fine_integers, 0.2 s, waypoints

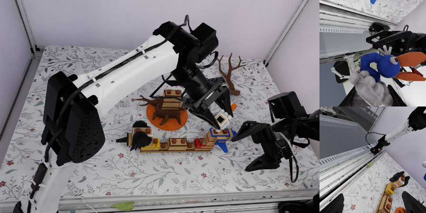R 128 -130 187, -36 90 -24, 70 43 56, 89. L 173 -43 287, -50 -68 -54, 58 -72 38, 43. Camera -122 206 699, 62 -18 -77, -10 -98 15
12849,-13024,18690,-5619,-19263,-12358,8904,17335,-4320,28653,22498,5379,-9710,4337

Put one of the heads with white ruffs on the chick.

12299,-11094,19216,-4805,-19128,-13041,8944,16447,-4122,30974,22490,3592,-8890,3024
